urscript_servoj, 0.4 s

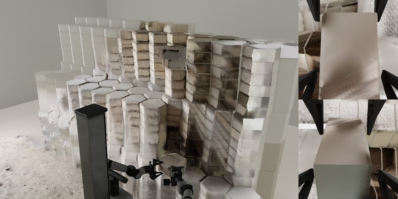R joints 47 130 71 -116 17 -30 16, 528 -71 554, 46 89 1, -1 0 100, 90. L joints 52 132 89 -137 30 21 14, 526 24 551, 79 -62 1, 1 0 -100, 90. Torso joints 12. Base. Camera -871 -1054 1740, 71 61 -34, 65 -76 0
servoj([0.8137, 2.2710, 1.2338, -2.0229, 0.2970, -0.5259, 0.2831]) # right
rq_move(1) # right
servoj([0.9115, 2.2979, 1.5491, -2.3935, 0.5269, 0.3594, 0.2429]) # left
rq_move(0) # left
set_torso([0.012])
set_base([0.000, 0.000, 0.0000])

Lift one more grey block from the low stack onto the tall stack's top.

servoj([0.8381, 2.3093, 1.2615, -2.0035, 0.3111, -0.5184, 0.2767]) # right
servoj([0.9137, 2.3346, 1.5491, -2.3601, 0.5295, 0.3574, 0.2507]) # left
rq_move(1) # left
set_base([0.000, 0.000, -0.0004])
